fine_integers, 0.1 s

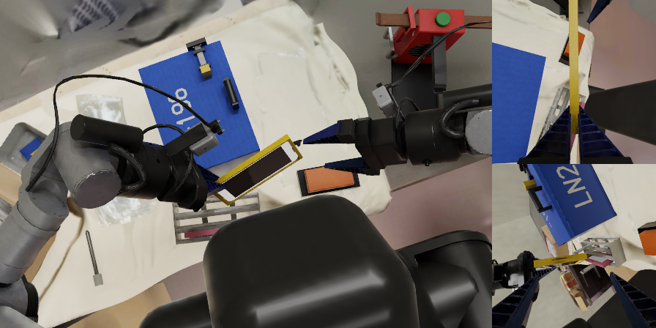R 249 -169 213, 29 80 -52, -42 -38 -83, 99. L 250 17 208, -19 -66 -73, -91 -15 38, 11. Camera 125 9 1110, 16 -5 -99, -30 -95 0
24899,-16858,21290,-20158,6385,-494,9932,24972,1659,20811,19450,-14332,3291,1086

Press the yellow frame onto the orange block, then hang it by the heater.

24974,-15966,21184,-20146,6325,-503,9978,25312,129,19890,19625,-13193,3121,0
